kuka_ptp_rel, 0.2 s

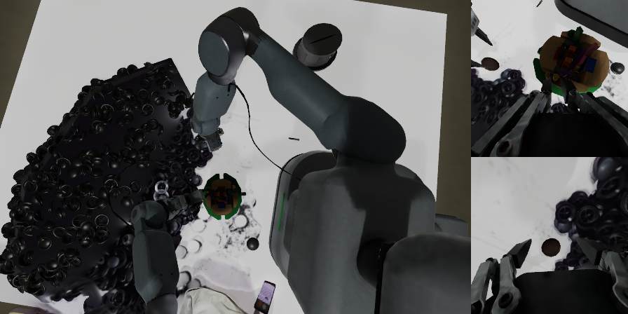R joints 29 59 -128 88 25 -8 -18, 400 -279 117, 6 2 -100, 85 53 6, 89. L joints -15 -74 88 -66 -28 -20 62, 360 -32 209, -47 -30 -83, -54 84 1, 17. Camera 246 -89 1187, 2 -12 -99, -99 -16 0

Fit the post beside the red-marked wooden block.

R: PTP_REL {A1 -1.20, A2 1.52, A3 -1.14, A4 -0.40, A5 -6.04, A6 -3.34, A7 0.61}
R: GRIP(89.4)
L: GRIP(16.5)
